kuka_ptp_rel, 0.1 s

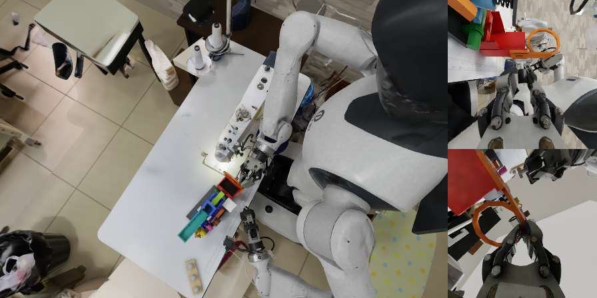R joints 6 -88 -46 -108 -154 -3 34, 206 222 209, 1 96 -27, -85 15 50, 8. L joints -42 61 78 -87 -47 -50 -68, 136 296 122, 69 -73 -2, 3 0 100, 18. Camera 237 308 1017, 12 -21 -97, -87 -50 0

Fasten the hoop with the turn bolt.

R: GRIP(0.0)
L: PTP_REL {A1 -2.05, A2 1.91, A3 0.65, A4 1.57, A5 -1.18, A6 -0.68, A7 -2.66}
L: GRIP(0.0)
